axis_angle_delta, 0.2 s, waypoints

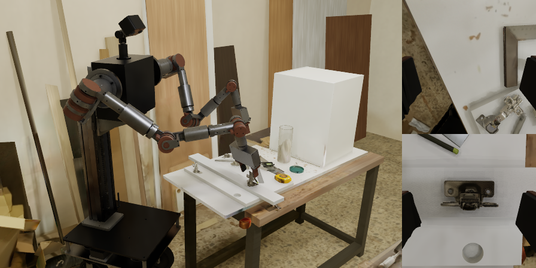R 611 -32 114, 19 29 -94, 84 -54 0, 72. L 470 449 141, 30 1 -95, 60 -78 19, 72. Camera 941 -1617 887, -32 88 -34, 94 34 0

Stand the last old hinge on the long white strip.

right position: -0.2 -0.3 2.4; rotation: 0.19 0.12 -0.97 0.4; gripper: 7.2
left rotation: 0.69 -0.27 -0.67 0.1
